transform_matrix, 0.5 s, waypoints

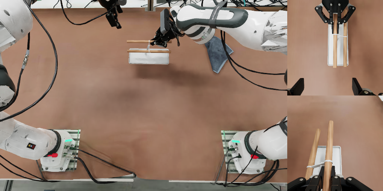R 518 -9 241, 1 71 -71, 100 -1 0, 16. L 535 149 384, 0 -27 -96, -100 3 0, 88. Camera -54 27 1029, 32 2 -95, 1 -100 -1
right matrix: 0.010 1.000 0.009 0.518 0.706 -0.013 0.708 -0.009 0.708 0.000 -0.706 0.241; gripper: 0.016
left matrix: -0.025 -1.000 -0.003 0.535 -0.961 0.025 -0.274 0.149 0.274 -0.004 -0.962 0.384; gripper: 0.088

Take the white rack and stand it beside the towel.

right matrix: 0.012 1.000 0.013 0.519 0.702 -0.018 0.712 -0.009 0.712 0.000 -0.702 0.242; gripper: 0.000
left matrix: -0.031 -1.000 -0.004 0.525 -0.958 0.031 -0.285 0.151 0.285 -0.005 -0.959 0.383
